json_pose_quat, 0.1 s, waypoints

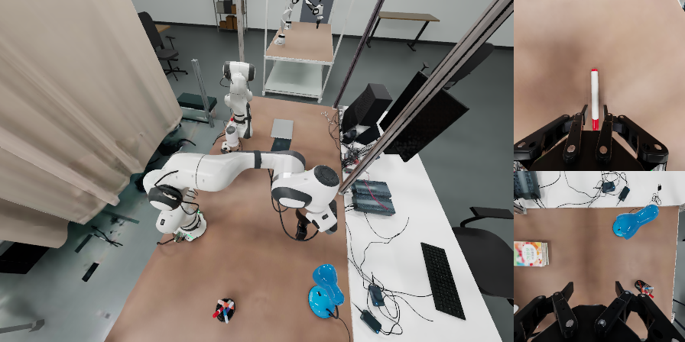R 602 -506 443, 2 -6 -100, -3 -100 6, 88. L 86 80 32, 0 1 -100, -83 55 1, 36. Camera 477 -759 1137, -14 57 -81, 97 24 0
{"right": {"position": [0.602, -0.506, 0.443], "rotation": [0.029, 0.999, -0.013, 0.009], "gripper": 0.088}, "left": {"position": [0.086, 0.080, 0.032], "rotation": [0.001, -0.474, 0.881, 0.005], "gripper": 0.036}}

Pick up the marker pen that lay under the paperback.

{"left": {"position": [0.087, 0.078, 0.023], "rotation": [0.002, -0.475, 0.880, 0.001]}}
